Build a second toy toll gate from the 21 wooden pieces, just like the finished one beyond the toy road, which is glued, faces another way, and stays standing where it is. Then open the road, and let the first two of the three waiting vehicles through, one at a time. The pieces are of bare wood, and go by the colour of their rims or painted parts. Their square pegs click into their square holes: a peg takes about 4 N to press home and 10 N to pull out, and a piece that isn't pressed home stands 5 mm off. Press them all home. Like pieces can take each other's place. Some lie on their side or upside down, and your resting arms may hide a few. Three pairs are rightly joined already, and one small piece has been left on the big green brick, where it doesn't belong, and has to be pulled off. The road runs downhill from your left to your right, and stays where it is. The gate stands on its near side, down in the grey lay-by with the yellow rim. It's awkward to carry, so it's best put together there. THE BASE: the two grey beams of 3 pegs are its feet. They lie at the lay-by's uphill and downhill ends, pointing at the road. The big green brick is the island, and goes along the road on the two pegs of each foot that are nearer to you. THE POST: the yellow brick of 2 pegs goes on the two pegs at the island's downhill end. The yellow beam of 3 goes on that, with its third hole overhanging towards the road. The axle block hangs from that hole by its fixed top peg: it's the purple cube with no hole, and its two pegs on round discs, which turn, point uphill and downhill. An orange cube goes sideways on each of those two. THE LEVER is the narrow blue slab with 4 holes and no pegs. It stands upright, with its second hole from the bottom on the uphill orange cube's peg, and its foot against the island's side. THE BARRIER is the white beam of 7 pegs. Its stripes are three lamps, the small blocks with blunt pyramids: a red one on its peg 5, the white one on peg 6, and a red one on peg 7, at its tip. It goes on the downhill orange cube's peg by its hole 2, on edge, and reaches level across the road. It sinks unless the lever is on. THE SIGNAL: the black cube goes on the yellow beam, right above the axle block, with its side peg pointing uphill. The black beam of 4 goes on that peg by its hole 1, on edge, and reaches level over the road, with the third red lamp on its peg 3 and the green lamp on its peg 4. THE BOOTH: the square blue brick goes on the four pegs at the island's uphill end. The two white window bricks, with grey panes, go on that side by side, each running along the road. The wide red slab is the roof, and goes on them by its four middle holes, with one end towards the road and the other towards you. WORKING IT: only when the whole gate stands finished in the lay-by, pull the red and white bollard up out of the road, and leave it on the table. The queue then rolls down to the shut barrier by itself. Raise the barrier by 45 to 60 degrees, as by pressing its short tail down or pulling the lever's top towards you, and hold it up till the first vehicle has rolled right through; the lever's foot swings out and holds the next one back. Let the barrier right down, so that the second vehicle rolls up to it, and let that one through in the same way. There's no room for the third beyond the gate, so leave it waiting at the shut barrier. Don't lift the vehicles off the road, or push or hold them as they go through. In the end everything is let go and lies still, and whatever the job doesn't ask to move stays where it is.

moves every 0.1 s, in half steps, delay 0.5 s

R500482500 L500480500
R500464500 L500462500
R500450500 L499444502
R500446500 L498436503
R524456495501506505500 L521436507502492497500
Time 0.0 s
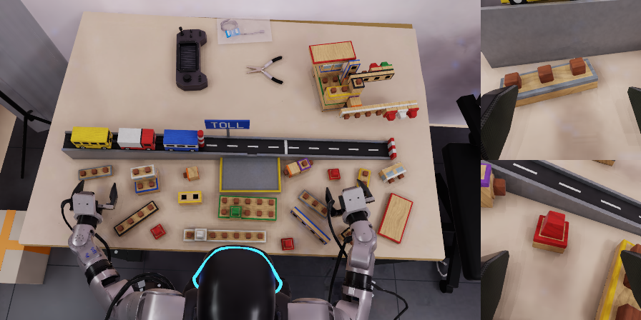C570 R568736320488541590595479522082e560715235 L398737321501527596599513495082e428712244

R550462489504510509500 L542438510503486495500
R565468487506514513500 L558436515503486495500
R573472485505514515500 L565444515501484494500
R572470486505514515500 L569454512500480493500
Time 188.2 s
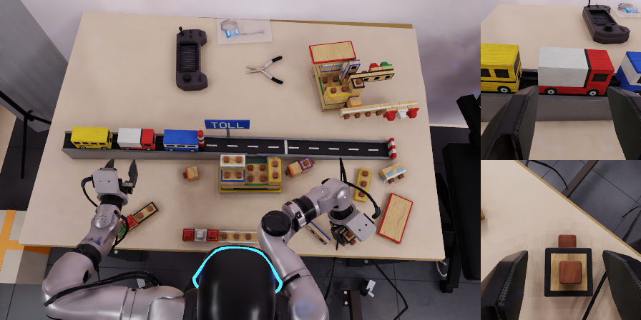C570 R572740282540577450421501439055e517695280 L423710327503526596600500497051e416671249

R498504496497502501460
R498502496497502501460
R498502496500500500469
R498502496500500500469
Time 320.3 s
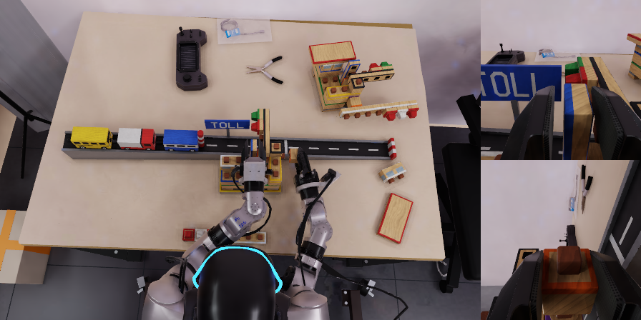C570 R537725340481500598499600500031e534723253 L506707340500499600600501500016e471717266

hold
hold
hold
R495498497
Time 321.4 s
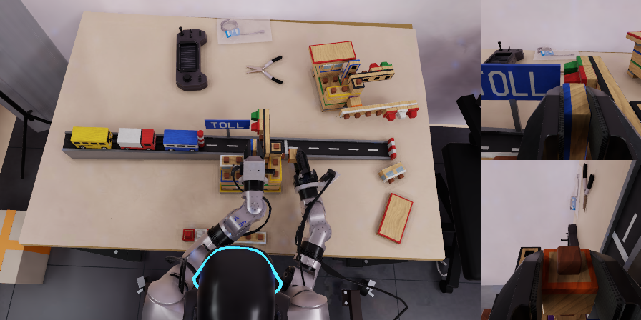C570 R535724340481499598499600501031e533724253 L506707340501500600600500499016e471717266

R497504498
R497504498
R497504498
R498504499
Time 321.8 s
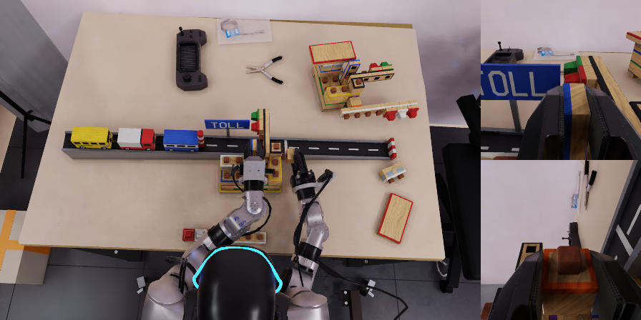C570 R534724340481499598499600501031e532724252 L506707340501500600600500499016e471717266

hold
hold
hold
R496500500
R493500500
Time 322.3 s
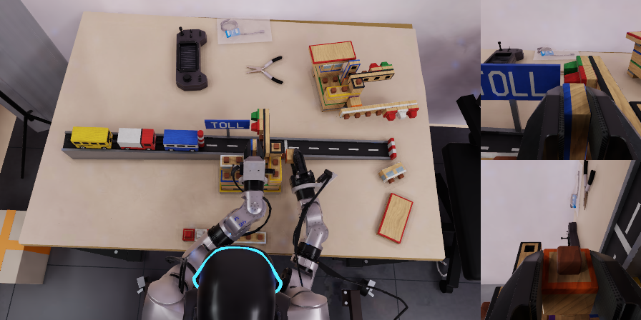C570 R534724340481500598499600500031e531724252 L506707340501500600600500499016e471717266

R490500501
R489502503
R486502504
R482502503
R482500503
R487500502
R495500501
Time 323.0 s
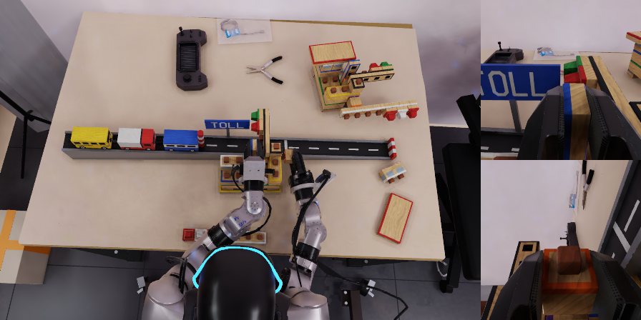C570 R533725340483500598499600500031e530724252 L506707340501500600600500499016e471717266

R493500500
R493500500
R493500500
R495500501
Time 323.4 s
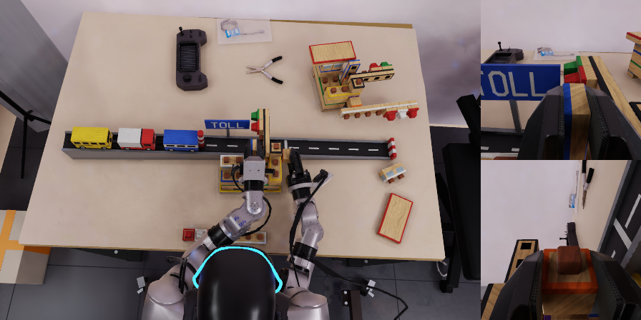C570 R532725340483500598499600500031e530724252 L506707340501500600600500499016e471717266

R495500501
R495500501
R496500500
R496500500
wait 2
R491500499
R491500499e501500498 Le500500500
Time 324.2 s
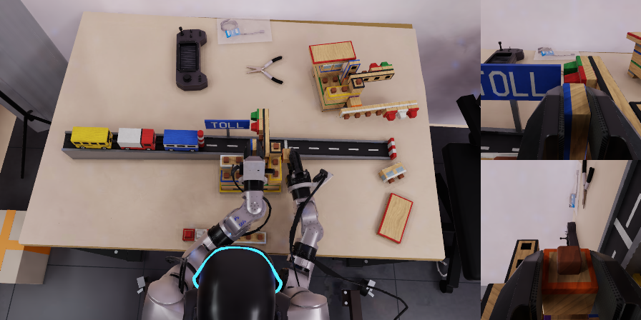C570 R531725340482500598499600500031e530724252 L506707340500500600600500500016e471717266

R487498499500496500490
R482498499500494500490
R488500497
R485498498502494501490
R479498497501492503490
R474498497501490503490
R476498498501490503490
R476498498501490503490
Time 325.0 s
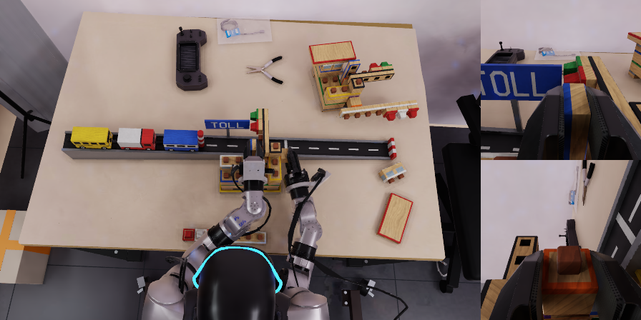C570 R530725340481500598500600500031e530724252 L506707340500500600600500500016e471717266

R476498498501492503490
R476498498501492503490
R476498498502492501490
R476498498502492501490
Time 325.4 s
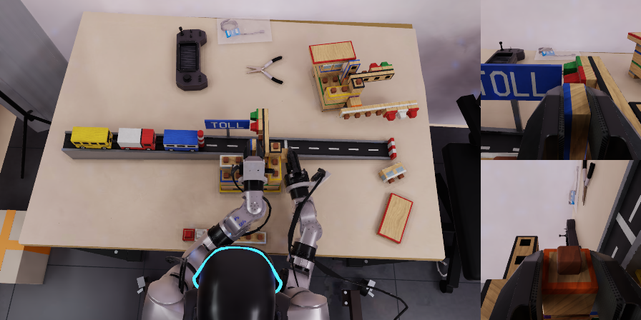C570 R530725340481500598500600500031e530724252 L506707340500500600600500500016e471717266

R477498496502492501490
R477498496499492502490
R483498497499494502490
R489498498501496503490
R494498499502498501490
R500498500502500501490
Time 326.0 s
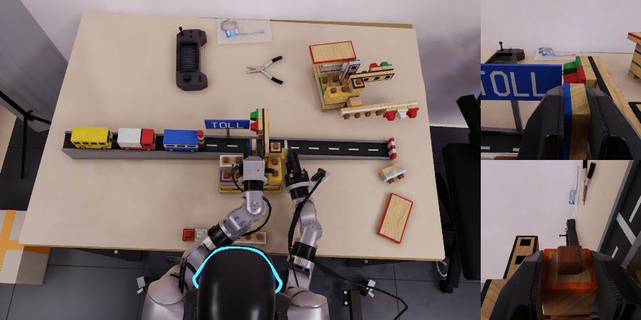C570 R530725341481500598500600500031e530724252 L506707340500500600600500500016e471717266

R506498501502502501490
R506498501
R504498500500502500521
R504498500500502500521
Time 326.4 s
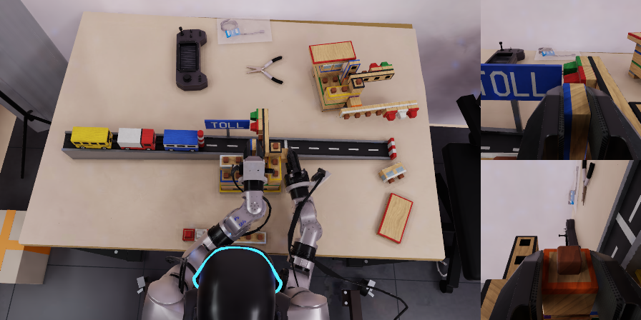C570 R530725340481500598501600500031e530724252 L506707340500500600600500500016e471717266

R506498501500502500517
R517496503502506501500
R517496503502506501500
R515498502502506501500
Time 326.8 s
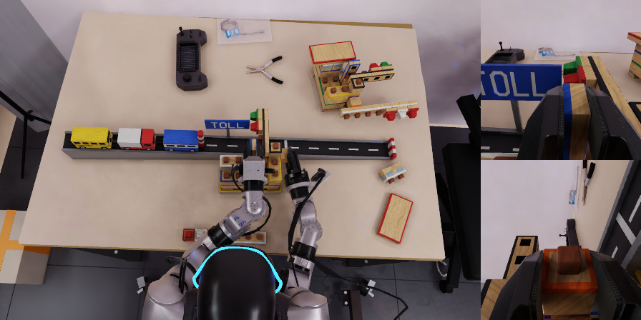C570 R530725340480500598500600500034e530724252 L506707340500500600600500500016e471717266

R509498501
R504500500
hold
hold
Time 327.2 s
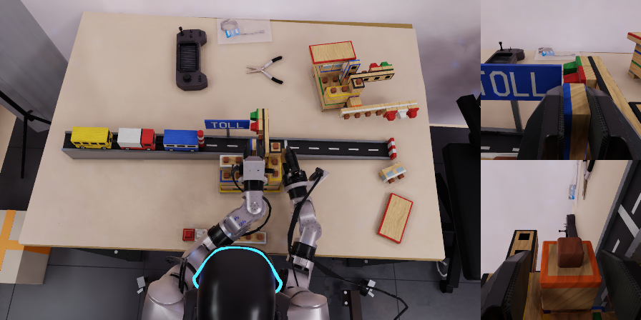C570 R529725341479500598500600500051e530724252 L506707340500500600600500500016e471717266

hold
L500500500500500500521
L500500500500500500521
L500500500500500500517
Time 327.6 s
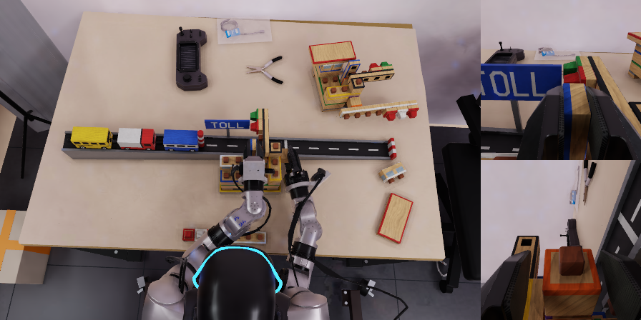C570 R530724341481499598500600501051e530724252 L506707340500500600600500500016e471717266

hold
hold
hold
hold
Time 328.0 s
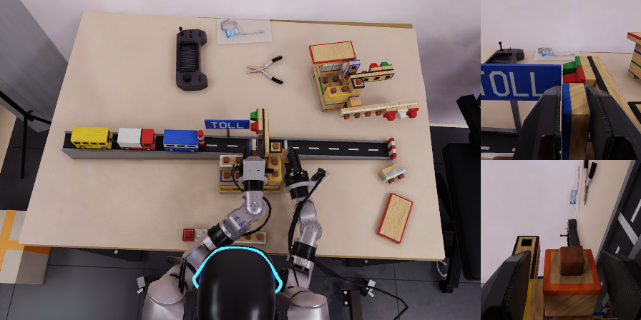C570 R530724341481499598500600501051e530724252 L505707340500500600600500500033e471717267

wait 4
R517500475 L492486482503498502500
R533500450 L486468464504496505500
R532492452 L484466463505496503500
R540484458 L464468475509490508500
R552486458 L445478483513486514500
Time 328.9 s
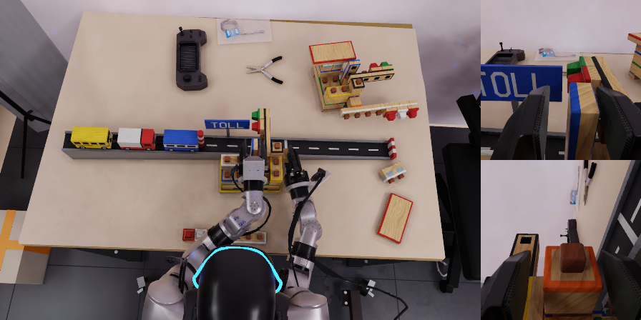C570 R530725341481499598500600501051e530724251 L506707340500500600600500500035e471717266

R565490452 L436478484516486516500
R542490467 L454482488511488509500
R532490472510490494500 L444482489514486512500
R530492471518482485500 L427482490518484517500
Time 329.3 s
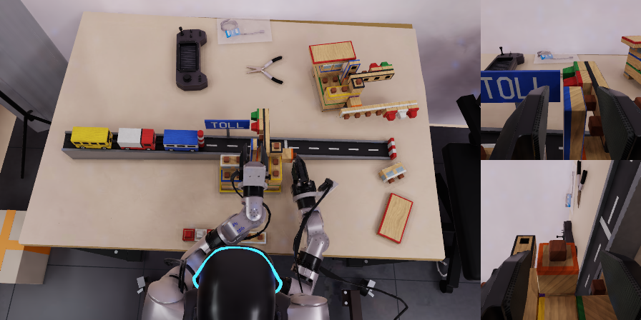C570 R536726333481501598500600499051e533725245 L505703335501498600600503499036e469719265

R527498476513484485500 L435484493516486516500
R514502476513482485505 L437480489517486514500
R509498473517480482505 L428478489520484518500
R508502477513484485500 L433482492517484514500
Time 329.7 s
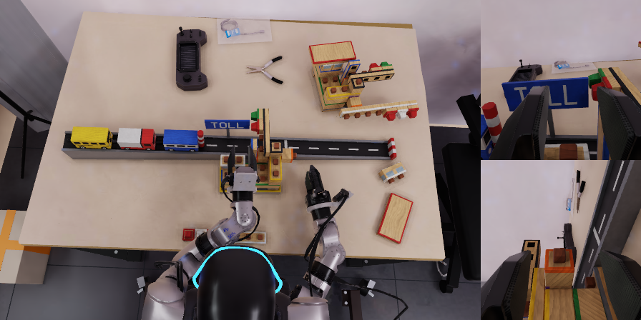C570 R544724326479499598502600502051e539725241 L497700333497492600599511504036e463720264

R501502478513484485500 L435494493503494499500
R502500476515482481500 L426508492486500488500
R505500480513486482500 L430510494485500487500
R500502479513484482500 L430508494483502486500
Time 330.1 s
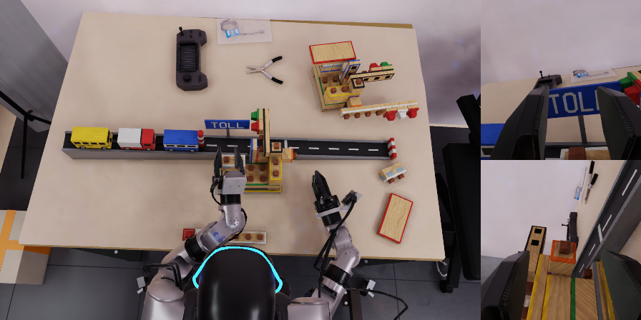C570 R548724322467492594513598513055e546723240 L486699331492482598596523512036e456721262

R498498476518482480500 L421514494481502485500
R503500479515486481500 L430510494485500487500
R500500477515486481500 L430508494483500486500
R498498476516484479500 L421512494480502486500
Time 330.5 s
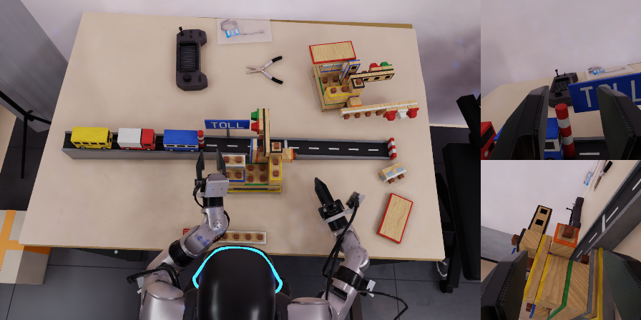C570 R547724318455488589521595523055e552721239 L476700330492487599597522511036e448721258

R502498480513488482500 L427512495484500488500
R502500480515486481500 L427510495485500487500
R501498475519484479500 L421512494480500486500
R504500481515488481500 L428510493483500490500
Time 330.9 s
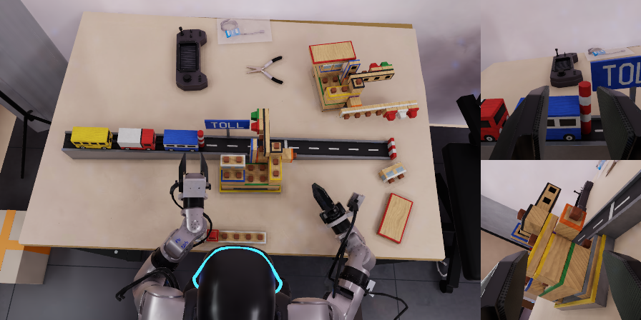C570 R545723315444485582527590535055e556719238 L467703329496500600599516504036e441720253

R500498479515486481500 L425508494484500488500
R501498478517484478500 L415516495480500486500
R504496481515486481500 L422514495483498490500
R502496480516486479500 L448502498492496493500
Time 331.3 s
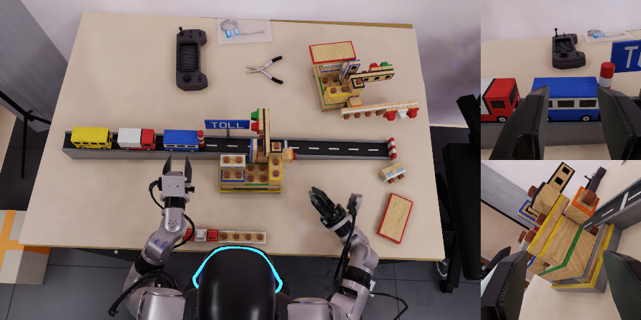C570 R543723311433485573533582547055e558717238 L455707328500513599600509499036e436718248

R500494477520482477500 L470496499498494499500
R498494471526478471500 L477494500502492501500
R496496470526476471500 L478496499501492503500
R496496470526476471500 L477494500501492503500
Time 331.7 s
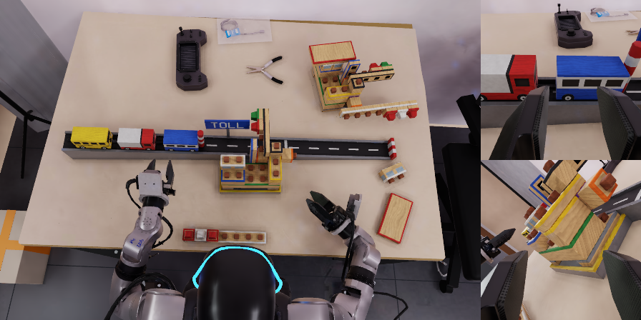C570 R541723307424487563535573558055e560715238 L445711327506525597600501494036e431715245

R496496470526478471500 L479494500502492501500
R496496470527478469500 L484496500502494501500
R496494470527476469500 L488498500
R496494470527476469500e525472496 L493498500
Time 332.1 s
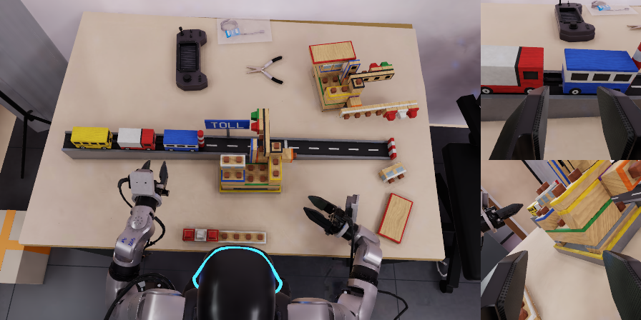C570 R539723302414491550535560572055e562713239 L444711327507526596600499493036e430714244

R496496470526476471500e526468494 L497498501
R494494471527476474500
R492492474527476474500
R494494474528476472500
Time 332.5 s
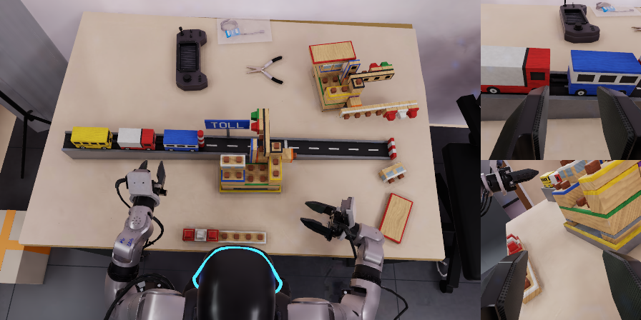C570 R537723296406500535531543585055e564711238 L442710327504526596600500496036e429714244

R497496473529476470500
R494496474528478472500e523460492
R493494473527478469500e527452493
R464492479521482480500
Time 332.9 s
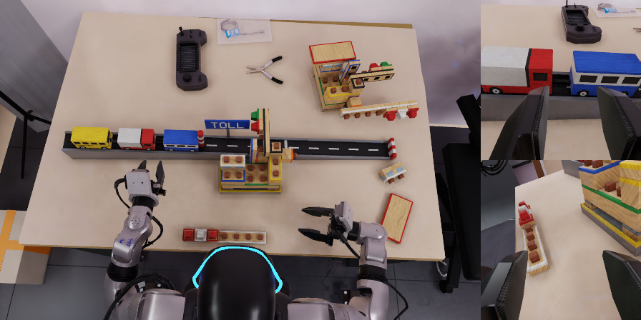C570 R535723291403513519522526594055e568707238 L442710327504526597600500496036e429714244

R435492488519488488500
R440494496513494489500
R442504501508498493500
R439514506
